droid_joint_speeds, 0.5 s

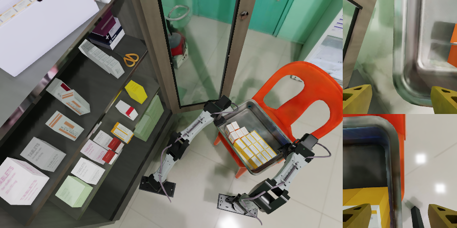R joints -34 95 80 -63 3 15, 286 -428 139, 17 -16 -97, -75 -66 -2, 56. L joints -32 136 130 -67 -2 16, 453 -48 104, 27 -13 -95, -72 -68 -11, 56. Camera -34 -8 1257, 36 19 -91, 22 -97 -11

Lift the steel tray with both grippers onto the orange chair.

done
